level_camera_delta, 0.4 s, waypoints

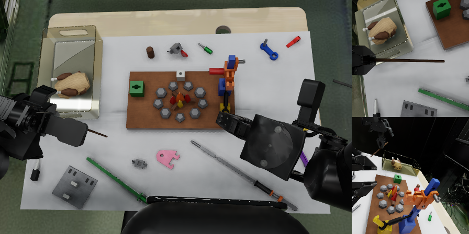R 69 636 183, -76 42 50, 57 80 18, 19. L -343 696 212, -7 97 25, -35 21 -91, 5. Camera 821, -6 96 29, 100 6 0

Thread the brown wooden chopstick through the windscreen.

R494489490503486483499 L513436551531541519495
